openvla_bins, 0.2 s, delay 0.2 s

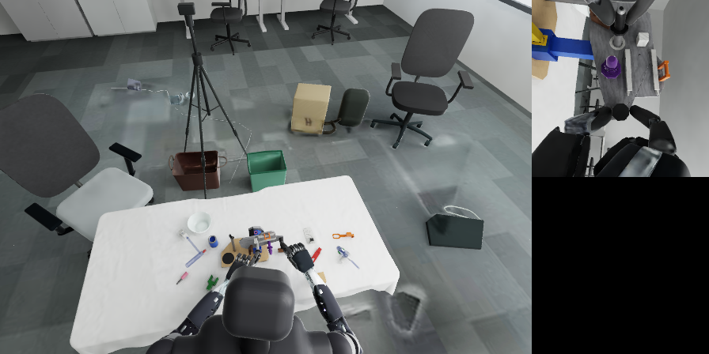R 68 282 1080, -62 -62 48, -7 -57 -82, 21, tips 17 19 127, 21 71 146, 6 38 86, -11 34 83, -29 33 81. L -33 317 1067, 57 -65 50, 0 -60 -80, 11, tips -34 17 128, -32 63 143, -11 34 84, 6 36 82, 22 39 80. Camera 1186, 0 -63 -78

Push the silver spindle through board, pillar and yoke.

128 128 128 128 128 128 70 128 128 128 128 128 128 128 128 128 128 128 128 128 128 128 127 126 130 128 128 128 0 128 128 128 128 128 128 128 128 128 128 128 128 128 128 128
